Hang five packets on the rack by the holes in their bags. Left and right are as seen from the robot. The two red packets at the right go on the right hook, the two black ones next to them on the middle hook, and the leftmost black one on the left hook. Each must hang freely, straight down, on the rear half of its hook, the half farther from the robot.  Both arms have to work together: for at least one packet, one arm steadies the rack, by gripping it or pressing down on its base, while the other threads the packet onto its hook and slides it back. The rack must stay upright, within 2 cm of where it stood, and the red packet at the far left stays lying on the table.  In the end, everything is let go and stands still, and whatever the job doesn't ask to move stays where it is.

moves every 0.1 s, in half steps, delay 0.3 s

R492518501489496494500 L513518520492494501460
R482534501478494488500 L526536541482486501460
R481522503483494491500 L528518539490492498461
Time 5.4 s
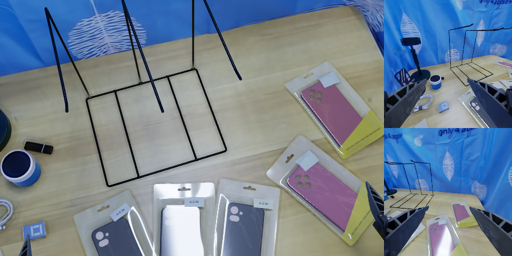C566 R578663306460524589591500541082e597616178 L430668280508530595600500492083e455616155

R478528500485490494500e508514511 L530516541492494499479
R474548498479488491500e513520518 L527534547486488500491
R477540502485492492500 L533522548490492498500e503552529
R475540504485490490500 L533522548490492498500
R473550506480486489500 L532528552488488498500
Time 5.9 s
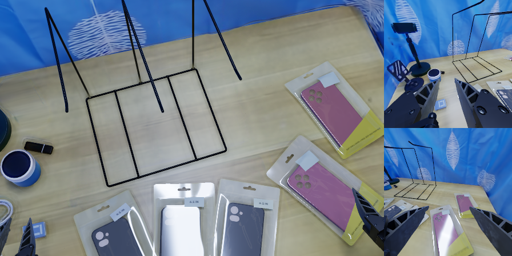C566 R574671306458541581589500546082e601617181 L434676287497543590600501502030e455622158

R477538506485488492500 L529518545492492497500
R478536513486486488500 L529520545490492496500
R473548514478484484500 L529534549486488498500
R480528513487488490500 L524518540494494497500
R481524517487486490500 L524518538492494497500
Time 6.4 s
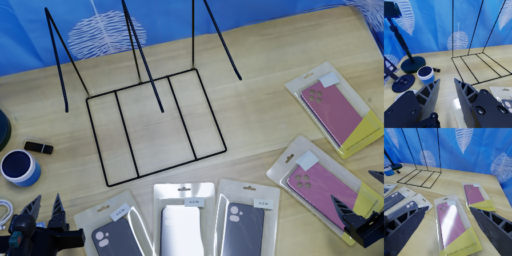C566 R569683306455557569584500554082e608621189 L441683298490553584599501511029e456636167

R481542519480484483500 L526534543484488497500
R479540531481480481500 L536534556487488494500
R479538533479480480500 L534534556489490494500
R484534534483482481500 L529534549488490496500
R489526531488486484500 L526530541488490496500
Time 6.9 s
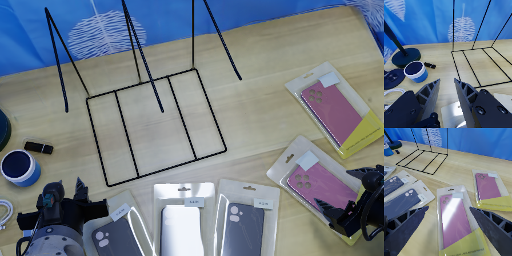C566 R564693309456574551577501564082e616626205 L447692308483563576598501521029e462649181

R494522523490490486500 L523526532493492495500
R493514517493494491500 L515516523497496495500
R496510514497496493500 L508518513496498497500
R499510508497498495500 L504520511496496499500
R501512504e506494523 L507520507496496499500
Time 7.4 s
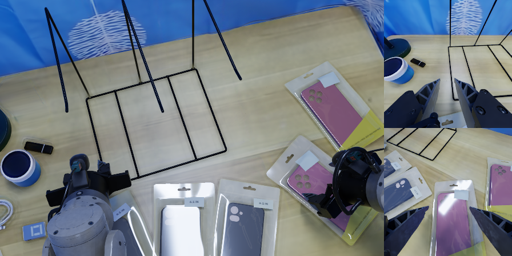C566 R560702315462586535569501573082e622630225 L453700318480571568596500528029e470657196

R499510504499498496500e509490522 L507514507e494504513
R502508502497498493500 L505512507496498499500e488504512
R501506504 L501510506
R501506504 L503510507
R500508502498498498500 L503512505498498498500
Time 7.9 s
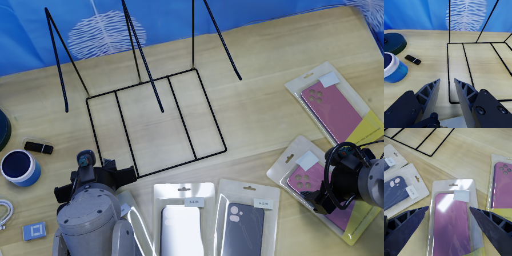C566 R560705316465588532567500574082e622630231 L454704320479573565595500531029e472658200

R500506502e507492517 L503510505
R500504502e508490513 L501504504
R504502501
hold
hold
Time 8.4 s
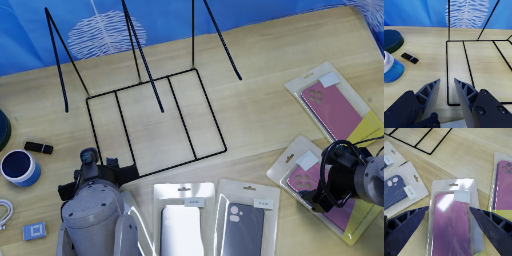C566 R560706316466589530567500574082e623630233 L455706321479574564595500532029e471659202

hold
R502504500 L500504500
R502508500 L500510500
R502512500 L500512500
R500510502 L500512500
R500506502e506492513 L500508500
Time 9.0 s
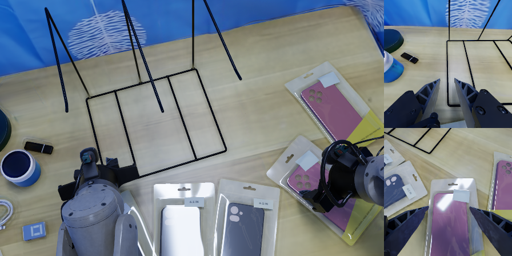C566 R560706316466589530567500574082e623629234 L455707321479574564595500532029e471659202

R498508502e506490515 L500508500
R504510501 L500510500
R502512500498498498500 L500512500e482502501
R502508500 L500508500e482502501
R500508502 L498508500
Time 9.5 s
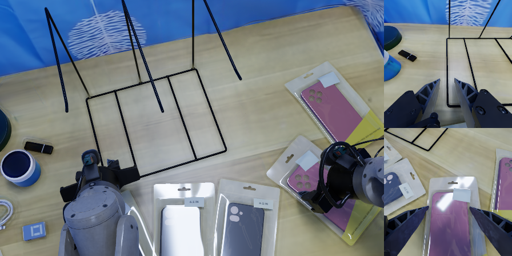C566 R560709317466589530567500574082e624628235 L455710321479574564595499533029e471659202

R500510500 L500510500
R498508500 L500510500
R498508500 L500508500
R498508500e505494509 L500506500
R498508500e505492509 L500506500
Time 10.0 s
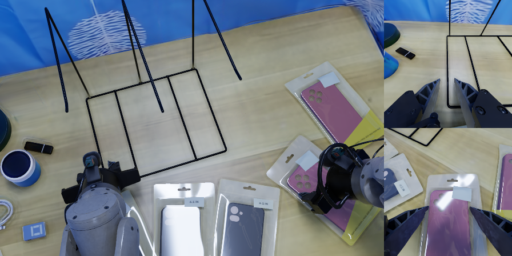C566 R561711317467590530566500575082e624629237 L455712321479574563595499533029e469659202

R502506502 L500508500
R500500500 L500500500
R500500500 L500500500500500500500
hold
hold
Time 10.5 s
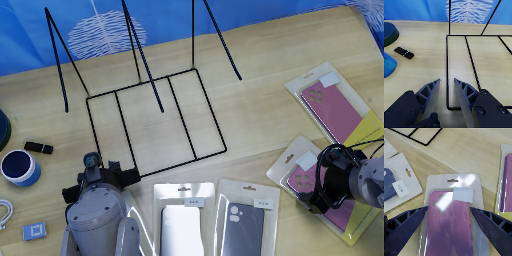C566 R560712317467589530566500575082e624628238 L455713322479574564594499533029e469659202

hold
hold
L500504500
L500508500
L500510498
L500500500
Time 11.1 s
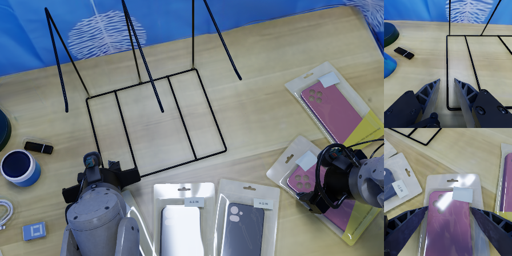C566 R560712317467590530566500575082e624628238 L455713322479574564594499533029e469659203

L500500500500500500500
hold
hold
hold
hold
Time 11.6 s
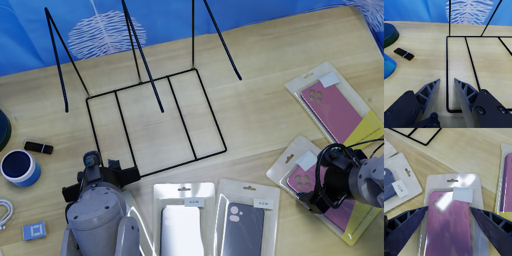C566 R560712317467590530566500575082e624628238 L455713322478573565594499533029e469659203

R500500500500500500460 L500502498500500500471
R500500500500500500460 L500502500500500500471
R500500500500500500460 L500500500500500500485
R500500500500500500460
R500500500500500500460
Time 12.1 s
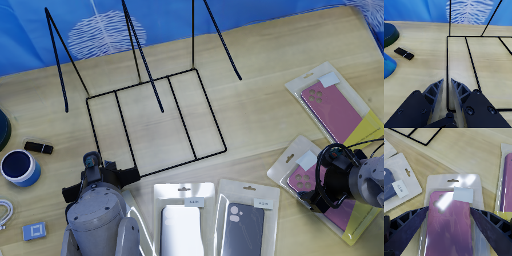C566 R560712317467590530566500575077e624628238 L455713322478573565594499533009e469659203

hold
R493486503500504500490
R487470504500506500490
R474470510504520503490
R468482513504532503490
R461482504505534509490e458550459
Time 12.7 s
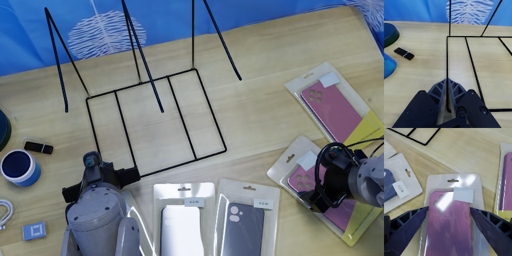C566 R559711317468590529568500574077e623630237 L455713322478573565594499533004e469659203

R465474505510536512490e461540453
R475472502513534510490
R474472498514532512490
R476468496518530513490
R479466495520530511490e470510447
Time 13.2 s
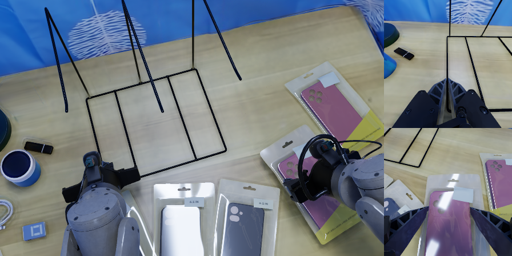C566 R554705320475587543586498552076e615639229 L455713322478573565594499533004e469659203

R479464495523528510490e479502454 Le486500500
R475464492523522510490 Le486500500
R473464492525520510490
R475462492529518509490
R473462492531516509490
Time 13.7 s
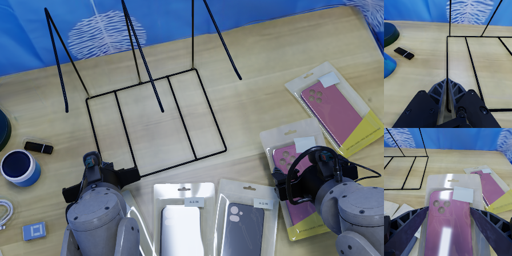C566 R549696321483574565596499527076e606644215 L455713322478573565594499533004e468659203

R471464491529512507490
R471464491532508505490
R471464493534508505490
R471468493532504505490
R468466495532500505490
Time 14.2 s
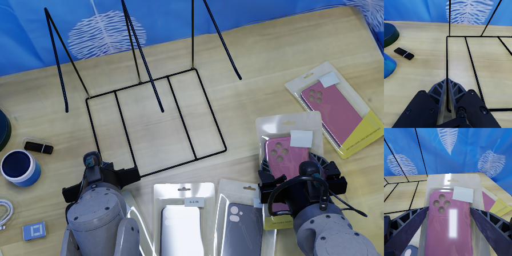C566 R543684321489550586599499513076e600643206 L455713322478573565594499533004e467659203

R470464497534498505490
R470464499534498505490 Le488500500
R469464503534494503490 Le486500500
R467464505534492505490
R467462507534490505490e484516514
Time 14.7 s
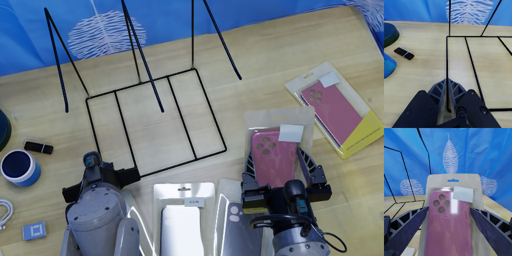C566 R535674320489519597599500511076e598644205 L455713322478573565594499533004e467659203

R464462508534488505490
R468464511529488507490
R470468511523488506490
R474470512519490505490
R487482508512494502490
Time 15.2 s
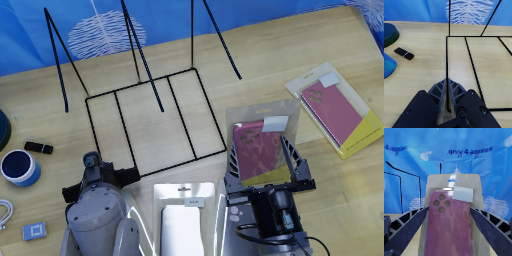C566 R526664321480488597598500520076e595648208 L455713322478573565594499533004e466659203

R491486509506496501490
R491484509506496503490
R490484511506496503490 Le486500500
R493488509 Le486500500
R493488507502498500490
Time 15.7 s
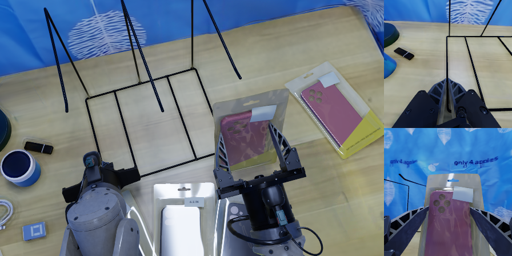C566 R521658323474476593596500527076e594651213 L455713322478573565594499533004e465659203

R493488507504498501490
R493488507
R493488507504496503490
R495490503
R500496502
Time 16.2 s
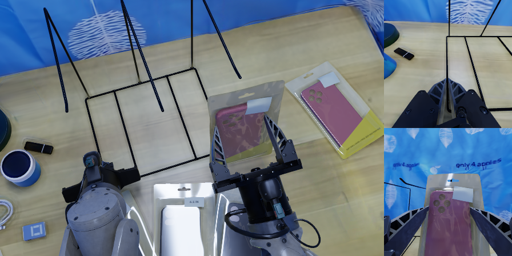C566 R519656325472473592596500529076e593652215 L455713322478573565594499533004e464659203

hold
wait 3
R498490510
R495482517
R495484519
R497492518
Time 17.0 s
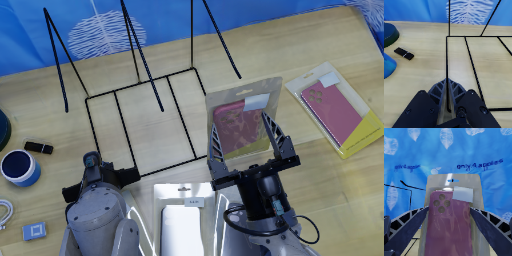C566 R518655326470472591595500531076e593652217 L455713322478573565594499533004e464659203

R498498512
R498500510
R498500512
R500498510
R500500510
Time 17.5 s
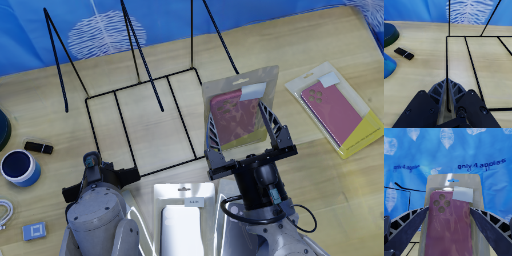C566 R517653329470472591595500531076e592653219 L455713322478573565594499533004e464659203

R498504512
R498506512
R501504508
hold
hold
